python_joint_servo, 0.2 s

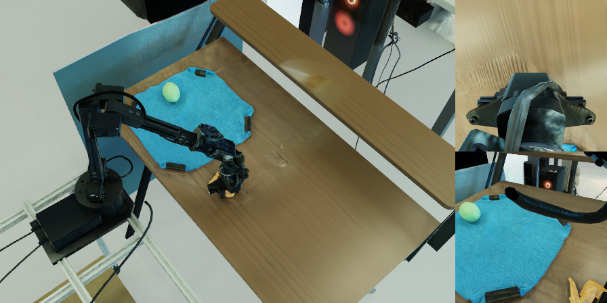R joints -36 7 25 1 56 63, 238 -172 14, 1 -2 -100, -99 17 -1, 30. Camera -90 -608 980, 33 45 -83, 80 -60 0
arm.servo_j([-0.624, 0.118, 0.443, 0.011, 0.971, 1.108])
arm.gripper.move(0.030)

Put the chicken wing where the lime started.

arm.servo_j([-0.624, 0.118, 0.443, 0.013, 0.971, 1.108])
arm.gripper.move(0.056)
